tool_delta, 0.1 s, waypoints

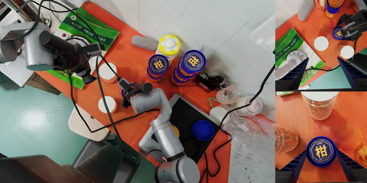R -39 863 156, -34 89 30, 66 0 75, 94. L -196 688 236, 32 94 12, 35 0 -94, 103. Camera 885, 0 98 18, 100 0 0

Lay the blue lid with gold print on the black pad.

R500501500500500501459 L500500500500500501501
